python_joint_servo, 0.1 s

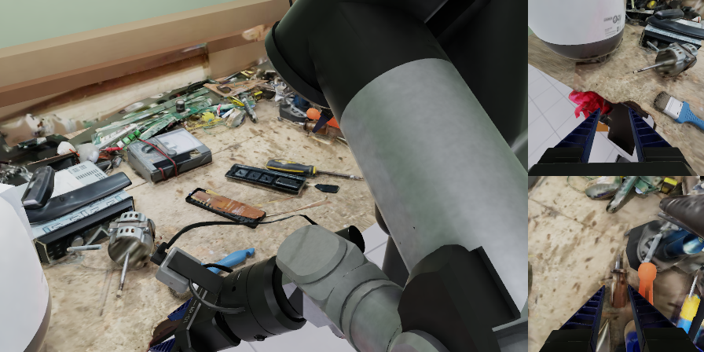R joints -57 -72 86 -91 -58 22 -57, 431 -311 21, 47 19 -86, 38 -92 0, 43. L joints 50 32 -25 -131 -59 47 -1, 172 348 59, 71 39 -59, 47 -88 -1, 55. Camera -225 549 637, 57 -58 -59, -71 -70 0
right.servo_j([-0.989, -1.257, 1.507, -1.591, -1.015, 0.383, -0.995])
right.gripper.move(0.043)
left.servo_j([0.870, 0.559, -0.440, -2.289, -1.021, 0.814, -0.013])
left.gripper.move(0.055)

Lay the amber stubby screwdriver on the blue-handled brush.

right.servo_j([-0.982, -1.253, 1.506, -1.587, -1.009, 0.381, -0.990])
right.gripper.move(0.042)
left.gripper.move(0.056)
